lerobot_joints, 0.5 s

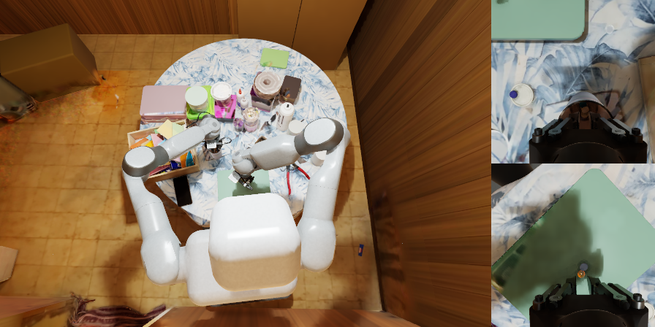R joints 44 71 -105 108 32 -29 -42, 352 -43 91, 0 0 -100, 70 71 0, 19. L joints -24 -70 87 -68 20 -36 54, 542 94 56, -1 0 -100, 0 100 0, 16. Camera 19 -28 1360, 32 -2 -95, -10 -99 -1
{"right_j1.pos": 43.9, "right_j2.pos": 71.1, "right_j3.pos": -104.9, "right_j4.pos": 108.4, "right_j5.pos": 31.8, "right_j6.pos": -28.7, "right_j7.pos": -42.0, "right_grip.pos": 21, "left_j1.pos": -23.9, "left_j2.pos": -70.1, "left_j3.pos": 86.6, "left_j4.pos": -68.5, "left_j5.pos": 19.7, "left_j6.pos": -36.0, "left_j7.pos": 53.7, "left_grip.pos": 18}

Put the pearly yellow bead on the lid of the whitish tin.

{"right_j1.pos": 41.5, "right_j2.pos": 71.9, "right_j3.pos": -105.9, "right_j4.pos": 106.9, "right_j5.pos": 31.1, "right_j6.pos": -28.7, "right_j7.pos": -40.4, "right_grip.pos": 22, "left_j1.pos": -30.9, "left_j2.pos": -67.2, "left_j3.pos": 85.3, "left_j4.pos": -74.7, "left_j5.pos": 12.9, "left_j6.pos": -36.6, "left_j7.pos": 60.0, "left_grip.pos": 20}
